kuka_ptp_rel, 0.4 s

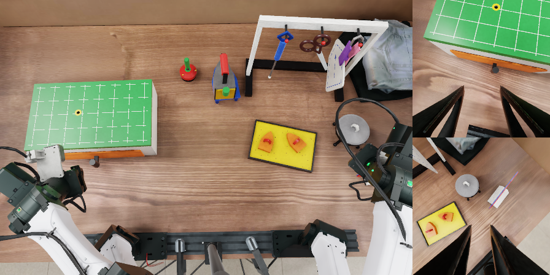R joints -24 52 55 -64 9 17, 185 -363 209, 36 -35 -87, -69 -72 0, 30. L joints 51 56 39 -47 19 34, 185 394 137, 52 12 -85, 23 -97 1, 59. Camera 25 35 903, 32 0 -95, -2 -100 0

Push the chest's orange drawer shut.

END
